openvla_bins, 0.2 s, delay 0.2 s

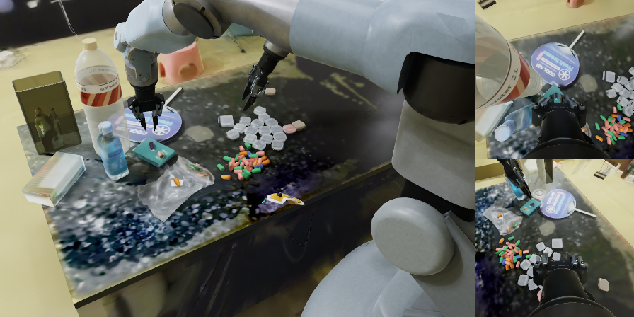R 21 -169 1284, -44 71 54, -7 -63 77, 61. L -241 -83 1170, -7 60 79, 96 -16 21, 21. Camera 762, 1 -77 -64

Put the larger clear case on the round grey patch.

128 128 128 129 128 128 151 129 128 129 128 128 128 52
